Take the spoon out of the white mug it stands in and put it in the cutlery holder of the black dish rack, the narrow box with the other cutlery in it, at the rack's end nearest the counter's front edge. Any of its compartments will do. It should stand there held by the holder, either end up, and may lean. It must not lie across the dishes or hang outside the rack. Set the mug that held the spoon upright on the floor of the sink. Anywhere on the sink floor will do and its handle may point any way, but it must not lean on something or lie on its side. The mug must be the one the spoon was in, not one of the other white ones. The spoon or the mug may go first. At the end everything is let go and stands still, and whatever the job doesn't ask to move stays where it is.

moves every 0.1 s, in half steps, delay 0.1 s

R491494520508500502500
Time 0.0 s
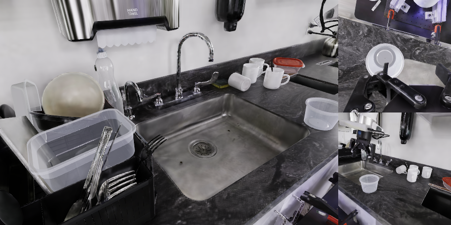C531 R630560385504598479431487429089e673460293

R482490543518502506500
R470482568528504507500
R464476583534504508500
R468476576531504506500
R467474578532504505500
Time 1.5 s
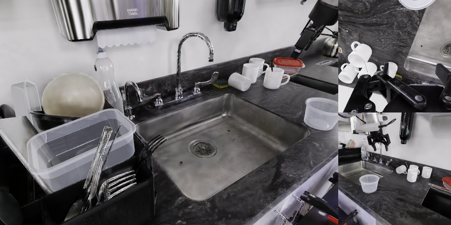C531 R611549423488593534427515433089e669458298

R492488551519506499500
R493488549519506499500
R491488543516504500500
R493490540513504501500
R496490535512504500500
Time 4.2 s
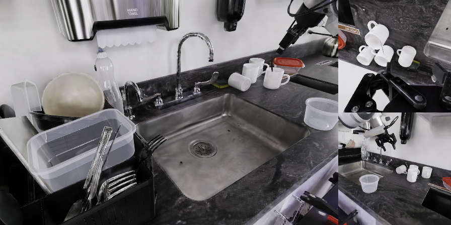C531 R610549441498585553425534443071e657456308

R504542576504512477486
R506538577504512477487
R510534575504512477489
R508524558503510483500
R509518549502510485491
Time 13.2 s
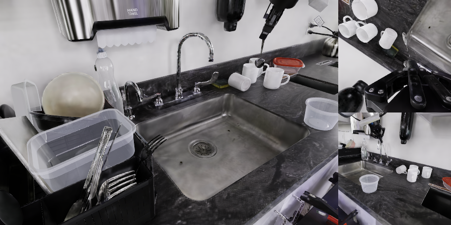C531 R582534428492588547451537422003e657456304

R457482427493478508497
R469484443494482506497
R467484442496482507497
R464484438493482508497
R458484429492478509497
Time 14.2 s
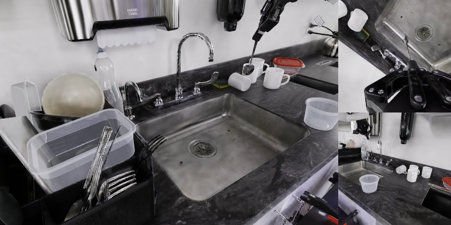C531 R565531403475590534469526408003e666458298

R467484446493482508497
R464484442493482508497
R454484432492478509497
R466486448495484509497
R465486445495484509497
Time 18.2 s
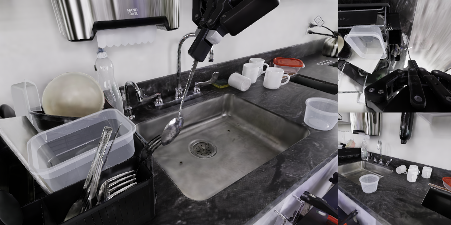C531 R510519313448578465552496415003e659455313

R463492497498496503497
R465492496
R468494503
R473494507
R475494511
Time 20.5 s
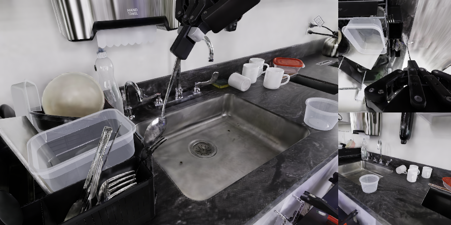C531 R504518312447576463554496416003e655455315

hold
R503502499
R503504499
R503504499
R488520497
R472534493
R451554488
R436572484
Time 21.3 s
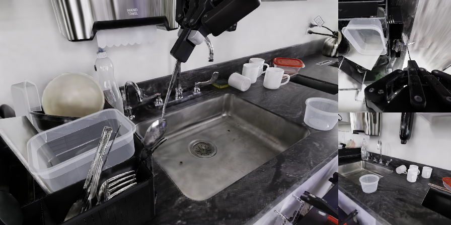C531 R503520312447576463553497415003e653455315

R441564487
R444570489
R450572490
R456578488
R460586489
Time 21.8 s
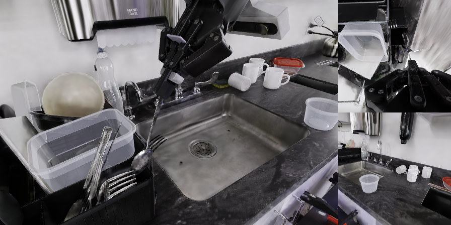C531 R497533310447577464553496415003e644456316

R466592487
R469596486
R470594487
R473590487
R474576489
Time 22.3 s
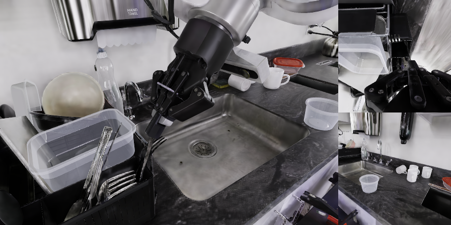C531 R494550309447577463553496415003e635457316

R476562489
R478542490
R480526491
R482514492499498502524
R482508494499498502524
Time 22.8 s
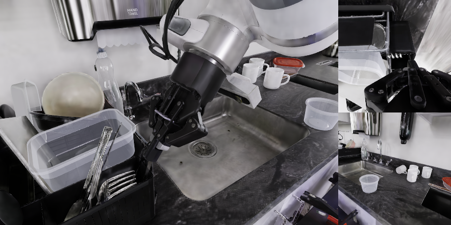C531 R493558308448577464553496416004e629459316

R482506494499498502523
R481506496499500502514
R482506494498500499505
R481504496
R483502497
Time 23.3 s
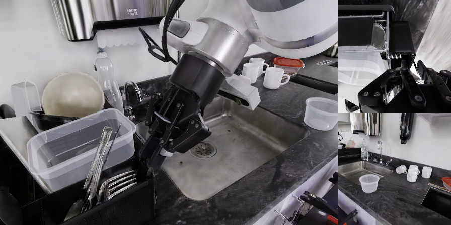C531 R492559307448577463554496416027e628459316

R488500500
R495500501
hold
R502498504
R503498502
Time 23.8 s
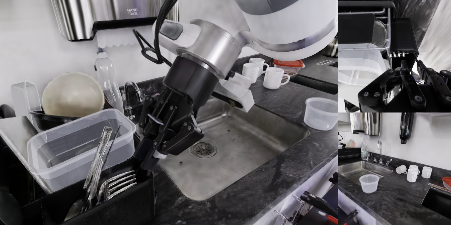C531 R490559307447577463554496416027e627460316

R513482505
R522464510
R539440520
R554418527
R566418526
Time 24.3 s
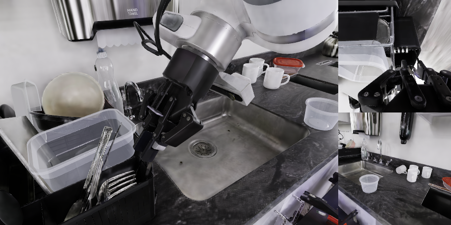C531 R490553310446576464553497415027e630459316

R571428525
R565458515
R554482506
R543500502
R537508500
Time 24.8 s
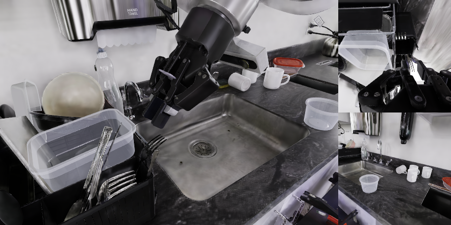C531 R495543313445575463553497415027e638456316

R532508500
R532506500
R528500500
R519496499
R511496497
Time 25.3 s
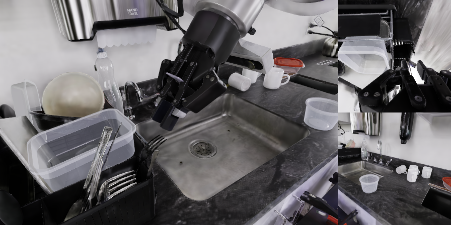C531 R498545314448577463554496416027e640456316

R505498496
R499500495
R496502495
R494502499
R495502501
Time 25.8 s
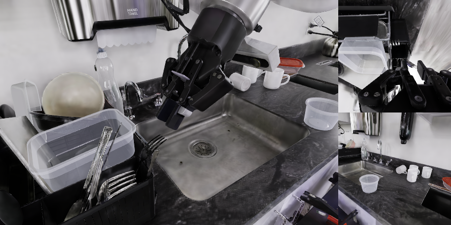C531 R500544313448577463554496416027e641456316

R494502503
R494502503
R495502501
R495502501
R495502501
R495502501
R495502501
R495500501
R495500501
R495498501
R495498501
R495498501
R510500522500508500500
R528502544501516498500
R545506565500524496500
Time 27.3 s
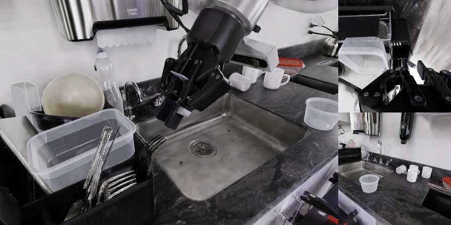C531 R499544315447577464552496415027e642456316

R566508577500530493500
R578506577500532493500
R585502577499532495500
R590500575499532495500
R592502576499532495500
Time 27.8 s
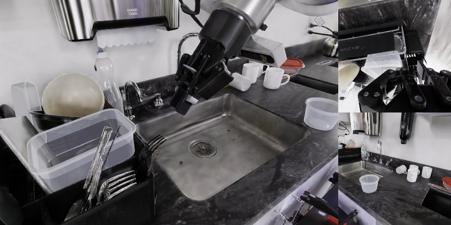C531 R506546330444579474535493407027e647455316

R576502556499526495500
R576504556499526495505
R577504558500528493505
R582506570500530493500
R570504554500524496500
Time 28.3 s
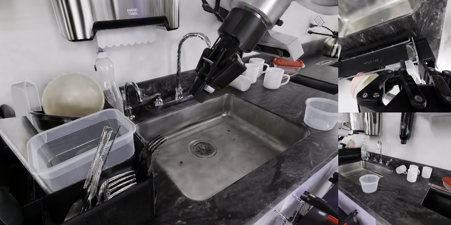C531 R516547343444581482518492402032e654455315

R572504555500526496500
R574506559500528496500
R581506568500532493500
R571506553500524496500
R570504554500526496500
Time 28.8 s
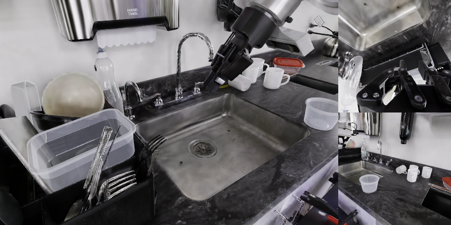C531 R525547355444582491502491400032e659455313

R574506556499528495500
R579508567500532493500
R568506551501524494500
R569506552501524494500
R570506554500528496500
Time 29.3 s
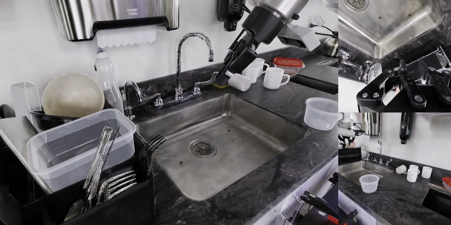C531 R534548367446584499487490401032e663455311

R579508564500532493500
R567508548500524496500
R569508549501526494505
R569508552500528493505
R576508560500532493500
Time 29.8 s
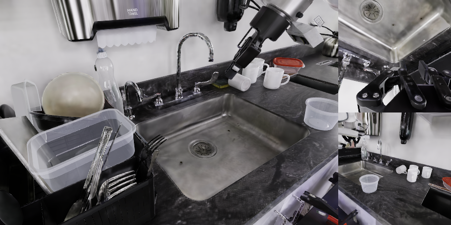C531 R543549379449586507470490405037e664456309

R565506544500524493500
R566508545500524493500
R569508549500526493500
R575510557498530492500
R564510541500524493500
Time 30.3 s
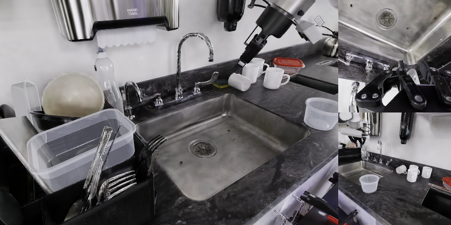C531 R552550392454587515455491411037e663456307

R565510544498526492500
R565512547498528492500
R571514557498530492500
R558512543498524492500
R558514547496524491500
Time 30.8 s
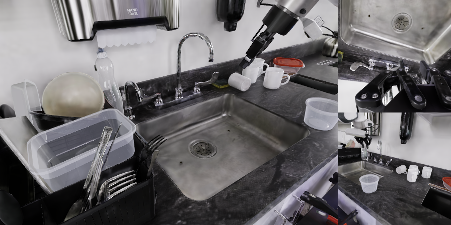C531 R562550403459589522441493420037e662456306

R558514552496528491500
R562514564496530491500
R549510551496524491500
R549510556496524491506
R551510560496528491506
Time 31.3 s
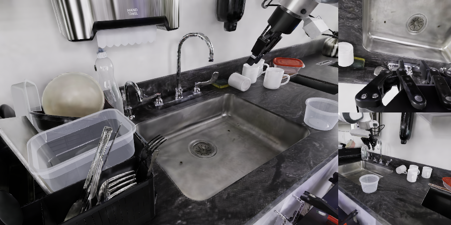C531 R571552414466590528429495430038e659455307

R559512569496532491505
R548510553495524493500
R549512556495524493500
R549512559495526493500
R558514568493530492500
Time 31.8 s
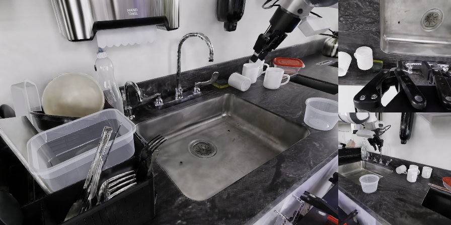C531 R580553426474591532418497442043e655455311

R546512552495524493500
R547516555493524492500
R550520557493524492500
R557522565493528492500
R545520549494522494500
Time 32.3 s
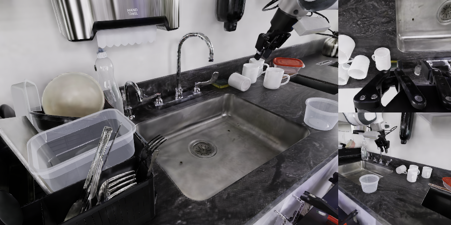C531 R589555438482592535410499456043e652455317

R546524552494520494500
R547526555494520494500
R554530566495524493500
R545524554494520494500
R546528557494520494500
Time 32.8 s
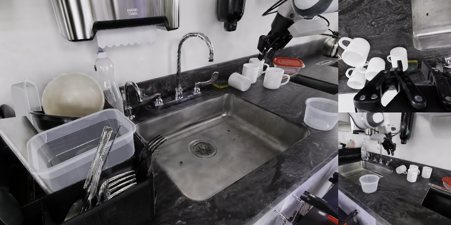C531 R598559448489593536406502467043e649456325

R548530560496520495500
R558532568497522494500
R548526553496518495500
R549526559496520495500
R552528562496522495500
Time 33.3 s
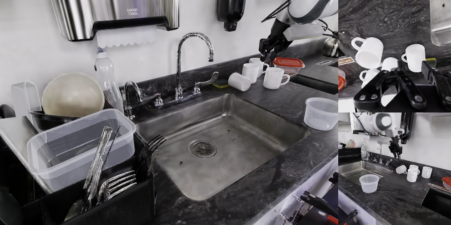C531 R606563459495593536403504477043e647458335

R554528566496522495500
R547526555496518495500
R544524548496516495500
R537520540495516497500
R536518534495514497500
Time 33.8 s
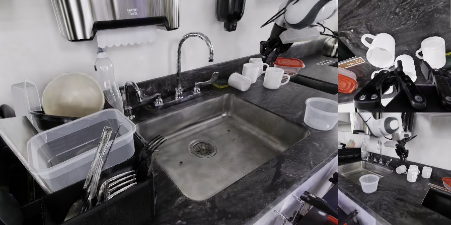C531 R613568470500593537401505487043e646460344

R532514528495512497500
R531512522493512496500
R527510518493510496500
R524508514495510497500
R524508511495508497500
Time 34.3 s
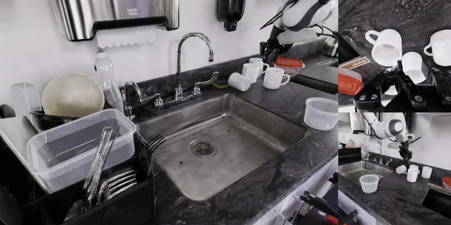C531 R616570475503593536400506492043e645462348

R525510510495508497500
R526510508495508497500
R523508504495508497500
R519504499495506497500
R515502497495504497500
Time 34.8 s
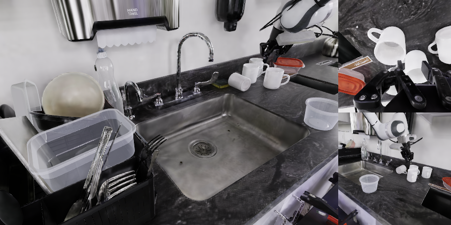C531 R618571477504593536400506495043e645463351

R515502495495504497500
R514502492495504497500
R514502492495504497500
R513500494497504498500
R507500495
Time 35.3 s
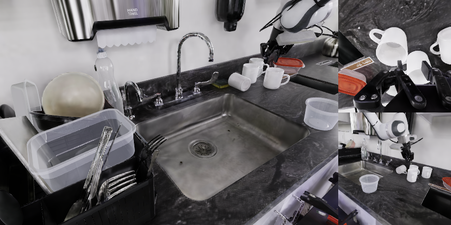C531 R619571477506593535400508496043e645464351

R502498497
hold
R497498498
R497498498
hold
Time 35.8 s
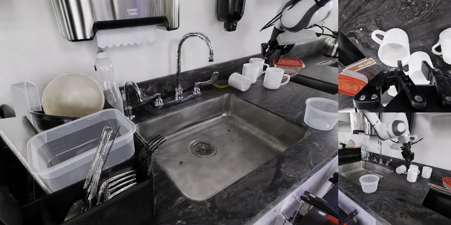C531 R620571477506594535400508497043e645464351

hold
hold
hold
R501518503494500506500
R501540510491500511500
R500560516489500515500
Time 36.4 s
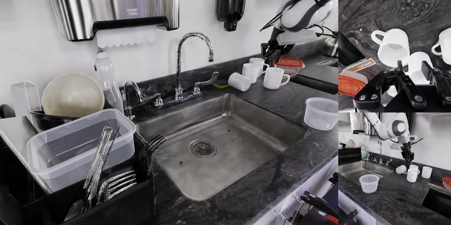C531 R620572477505594533400507498043e645464352

R497576526489498515500
R494578531493496512494
R489576535497496510494
R487562534500494507494
R489548531503494506500
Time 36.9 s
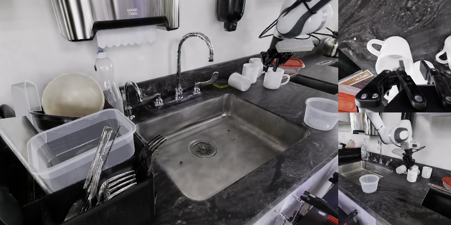C531 R621584478502596527400502499037e645468359

R489530526504496505463
R491516520504496505464
R492508518504496505466
R491504516504496505476
R492506514504496505485
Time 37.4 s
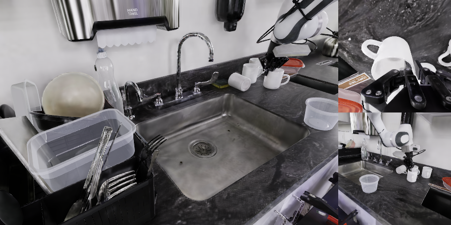C531 R621587480501596527400502498007e644470362

R493508512504496505494
R494508510504496505494
R498508508502498504494
R500508504
R501508503
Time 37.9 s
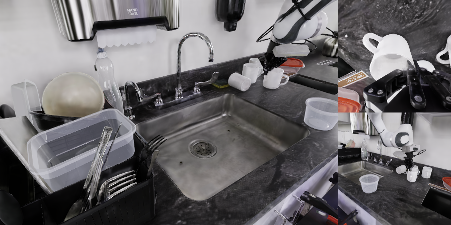C531 R620587481499596529400500497006e644470362

R501508503
R502508501
R501492498
R501476498
R493452489
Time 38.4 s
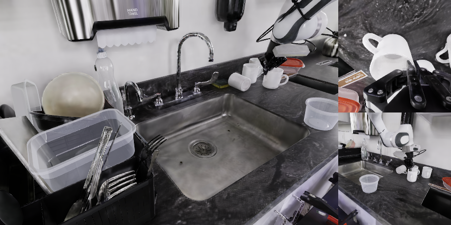C531 R619587482498596529400499496006e644470362

R486430480
R483420474
R481416466
R485430466
R491448467
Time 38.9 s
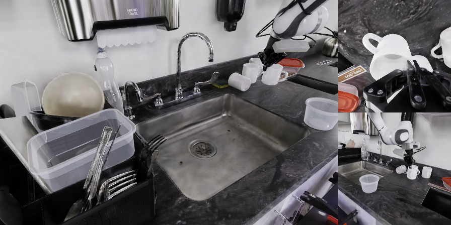C531 R617580482498595530400499496006e644469360

R496462470
R501470470
R501472470
R500472472
R501472475
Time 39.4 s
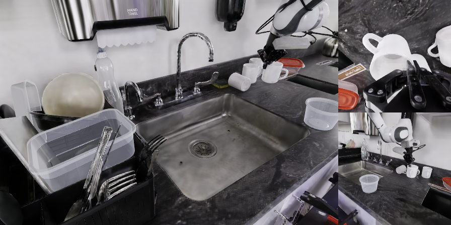C531 R616578480498596529400499495006e644467358

R500476479
R501486487
R502496492
R503504499
R502506504
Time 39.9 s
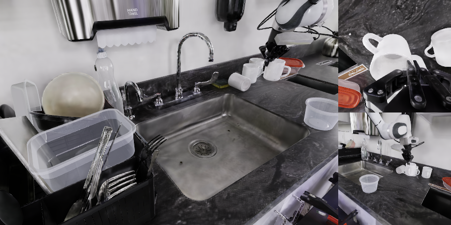C531 R616575477498596529400499497006e645465354

R502506508
R501504510
R501502510
R485502489
R469502466
R452502442
R445498424
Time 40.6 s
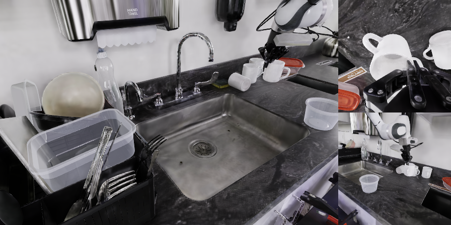C531 R613576474498596527400499497006e644465352

R446492418506498497494
R450490415506498497494
R451490414508498498494
R451490414507498500494
R464490435507498500494
